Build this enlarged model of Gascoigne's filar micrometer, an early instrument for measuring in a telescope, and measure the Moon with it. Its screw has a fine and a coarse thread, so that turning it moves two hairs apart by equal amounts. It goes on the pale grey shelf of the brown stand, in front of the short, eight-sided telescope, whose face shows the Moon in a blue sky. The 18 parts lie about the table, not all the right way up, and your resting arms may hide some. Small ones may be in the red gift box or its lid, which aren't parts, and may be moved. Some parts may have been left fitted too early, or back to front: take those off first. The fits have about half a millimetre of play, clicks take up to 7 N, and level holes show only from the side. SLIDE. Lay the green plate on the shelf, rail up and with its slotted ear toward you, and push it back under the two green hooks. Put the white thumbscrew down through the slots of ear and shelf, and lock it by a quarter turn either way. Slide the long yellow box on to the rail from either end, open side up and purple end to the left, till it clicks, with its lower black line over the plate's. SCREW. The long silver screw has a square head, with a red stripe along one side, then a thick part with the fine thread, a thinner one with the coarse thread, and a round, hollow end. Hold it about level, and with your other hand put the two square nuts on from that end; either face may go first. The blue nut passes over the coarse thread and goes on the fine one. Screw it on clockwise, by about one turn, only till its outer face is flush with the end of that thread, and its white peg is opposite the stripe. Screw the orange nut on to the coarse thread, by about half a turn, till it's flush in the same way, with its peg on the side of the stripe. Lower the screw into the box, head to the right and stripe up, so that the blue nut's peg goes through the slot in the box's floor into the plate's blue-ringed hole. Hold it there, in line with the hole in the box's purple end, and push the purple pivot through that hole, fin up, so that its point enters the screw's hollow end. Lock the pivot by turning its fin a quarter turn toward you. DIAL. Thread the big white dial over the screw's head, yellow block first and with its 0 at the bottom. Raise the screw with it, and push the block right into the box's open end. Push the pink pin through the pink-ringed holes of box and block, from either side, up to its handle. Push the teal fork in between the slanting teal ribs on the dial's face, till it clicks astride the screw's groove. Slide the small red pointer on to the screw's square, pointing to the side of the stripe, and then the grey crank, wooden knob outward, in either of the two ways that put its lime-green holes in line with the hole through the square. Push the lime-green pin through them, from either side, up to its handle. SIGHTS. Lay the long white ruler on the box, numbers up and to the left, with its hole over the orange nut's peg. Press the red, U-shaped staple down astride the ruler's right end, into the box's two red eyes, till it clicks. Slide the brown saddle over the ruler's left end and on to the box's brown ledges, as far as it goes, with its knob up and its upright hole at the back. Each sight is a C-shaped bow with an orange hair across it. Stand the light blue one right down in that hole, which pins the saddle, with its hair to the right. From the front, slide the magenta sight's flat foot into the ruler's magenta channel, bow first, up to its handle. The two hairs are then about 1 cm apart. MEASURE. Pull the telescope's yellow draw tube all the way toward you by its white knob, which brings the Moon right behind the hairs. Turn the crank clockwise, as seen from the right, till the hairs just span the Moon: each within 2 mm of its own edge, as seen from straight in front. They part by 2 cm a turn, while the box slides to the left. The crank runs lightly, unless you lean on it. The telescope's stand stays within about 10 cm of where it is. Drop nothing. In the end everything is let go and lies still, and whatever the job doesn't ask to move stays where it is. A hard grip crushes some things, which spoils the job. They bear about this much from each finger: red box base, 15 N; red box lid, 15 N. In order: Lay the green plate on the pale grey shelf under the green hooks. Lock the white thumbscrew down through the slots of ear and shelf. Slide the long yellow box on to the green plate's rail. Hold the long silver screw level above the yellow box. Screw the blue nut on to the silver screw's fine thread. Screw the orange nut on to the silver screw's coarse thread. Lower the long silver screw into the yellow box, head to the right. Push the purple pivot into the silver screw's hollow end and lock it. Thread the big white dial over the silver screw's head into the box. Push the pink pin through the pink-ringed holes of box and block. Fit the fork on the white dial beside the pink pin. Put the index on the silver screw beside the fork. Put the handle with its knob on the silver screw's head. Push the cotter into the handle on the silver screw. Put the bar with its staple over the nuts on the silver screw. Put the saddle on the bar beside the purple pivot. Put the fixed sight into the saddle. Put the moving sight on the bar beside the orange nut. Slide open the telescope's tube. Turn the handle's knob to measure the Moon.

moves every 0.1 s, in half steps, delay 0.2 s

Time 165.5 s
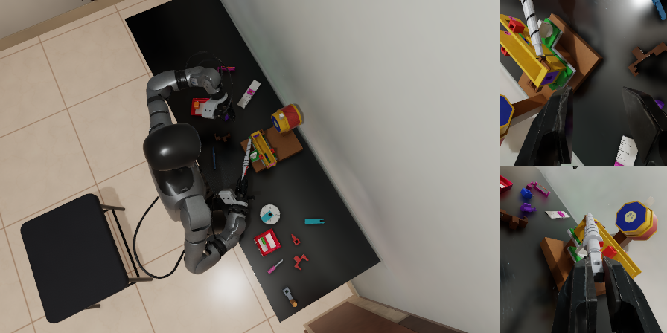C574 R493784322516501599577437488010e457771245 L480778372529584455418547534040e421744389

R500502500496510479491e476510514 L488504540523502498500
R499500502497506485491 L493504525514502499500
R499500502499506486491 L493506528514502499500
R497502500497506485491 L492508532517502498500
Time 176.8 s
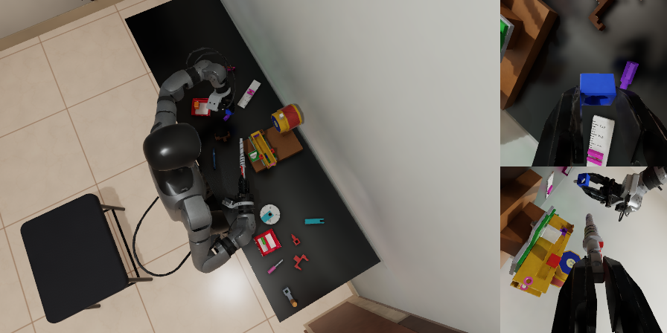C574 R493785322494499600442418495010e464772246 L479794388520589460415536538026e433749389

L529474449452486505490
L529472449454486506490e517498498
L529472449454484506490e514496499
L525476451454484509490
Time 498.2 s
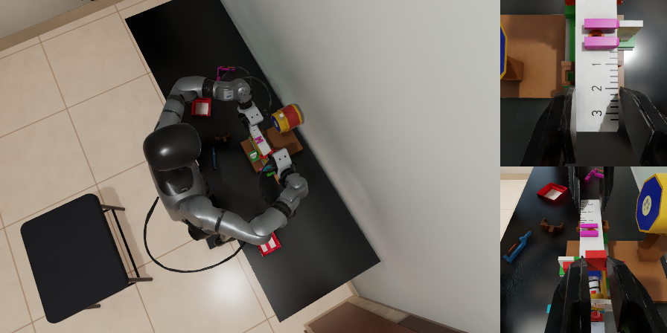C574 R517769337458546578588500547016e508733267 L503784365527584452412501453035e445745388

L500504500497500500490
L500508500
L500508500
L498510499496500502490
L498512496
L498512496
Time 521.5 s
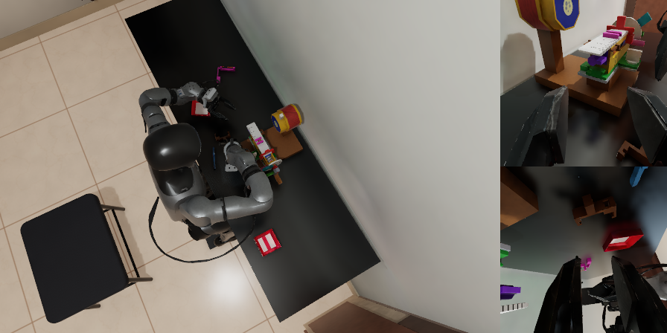C574 R478792358479577560402481489024e508738293 L482786382585509448448500415047e412757383

R494522508503488487500
R495522506500490490500
R495522506501492493500
R493520505499492494500
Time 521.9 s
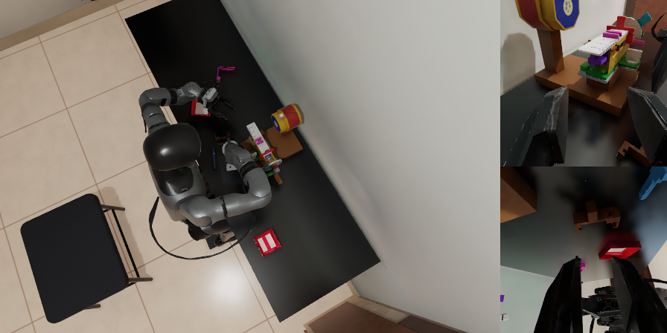C574 R477795359481578560402490481024e507739296 L482786382585509448448500415047e412757383

R495518503501494496500
R492518504501494496500
R492518504501494496500
R492516504501494496500
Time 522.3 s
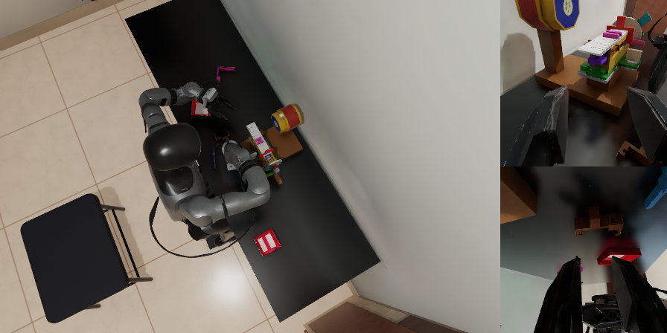C574 R477798360482579559403494478024e506740298 L482786382585509448448500415047e412757383

R493516502503494497500
R493514502501494498500
R492514504
R492514504500494497500
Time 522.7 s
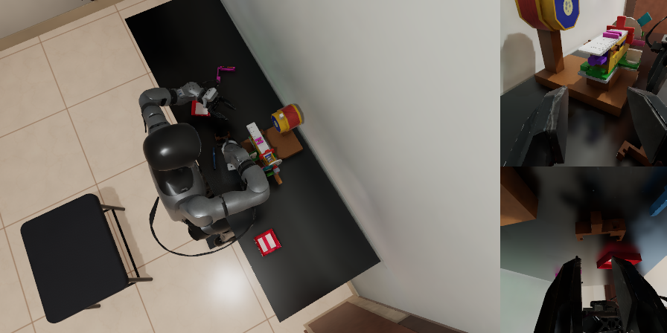C574 R477800361482579559403497476024e506741299 L482786382585509448448500415047e412757383

R492514504501494496500
R492516501501494496500
R493514502
R493514502501496498500
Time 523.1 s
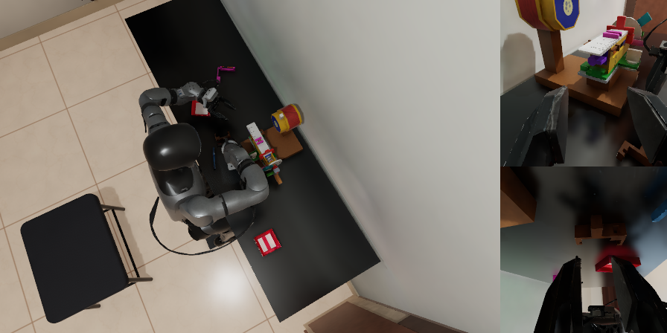C574 R476802361483579558404498474024e505742300 L482786382585509448448500415047e412757383

R492514504501494498500
R490512502
R492510501
R493506499
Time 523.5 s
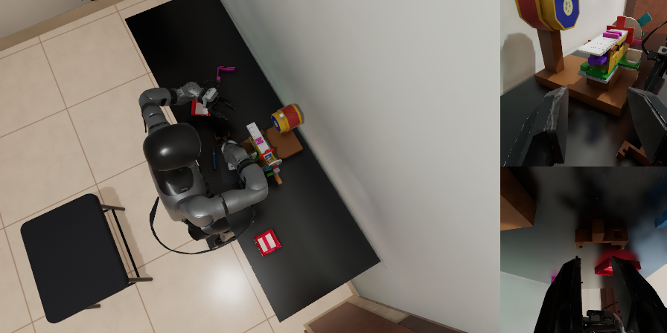C574 R476803362483580558404500472024e505743301 L482786382585509448448500415047e412757383

R490506500
R490506500
R490504500
R496502499
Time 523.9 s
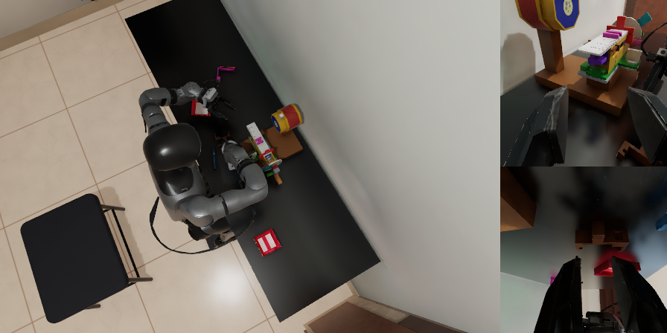C574 R476804362483580558404500471024e505743301 L482786382585509448448500415047e412757383

hold
hold
hold
R496510502
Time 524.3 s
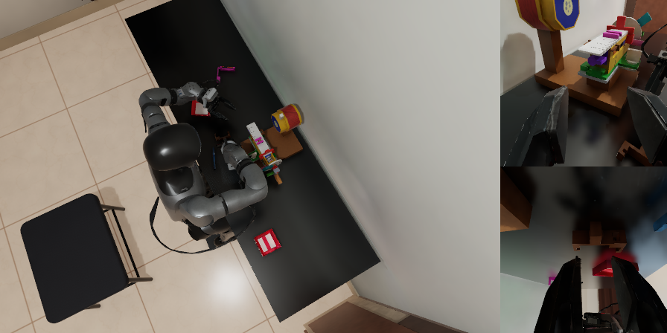C574 R476804362482579558404500471024e504744302 L482786382585509448448500415047e412757383

R495518506
R498522509
R502518510
R501518508
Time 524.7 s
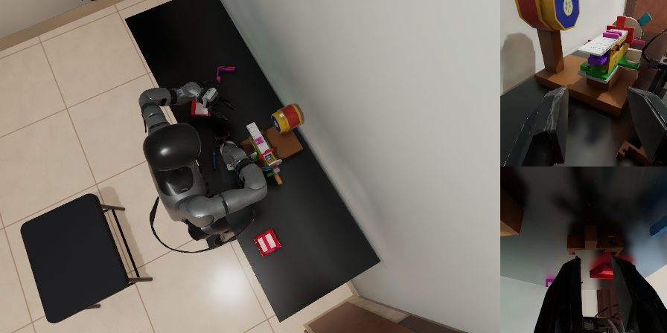C574 R474806362481579558405499470024e504745302 L482786382585509448448500415047e412757383

R502510507
R502510507
R502510507
R499512507
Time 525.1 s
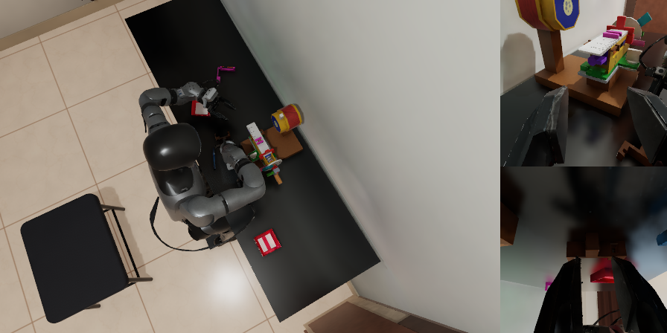C574 R474809364482579558405500470024e502747304 L482786382585509448448500415047e412757383

R501512506498500499500
R501512506
R502510504
R502510504
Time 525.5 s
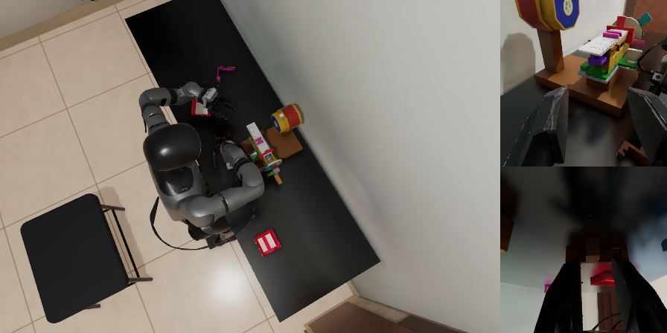C574 R474810365482579558405500470024e502748304 L482786382585509448448500415047e412757383

R502508504
R501508506
R501508506
R501508506
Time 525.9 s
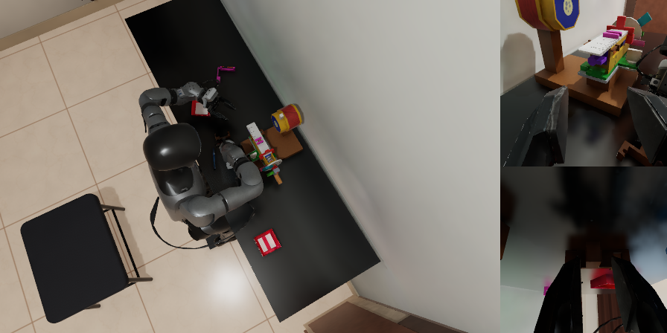C574 R474812365482580558405500470024e501749305 L482786382585509448448500415047e412757383

R501508506
R501508506
R501510506
R501510506
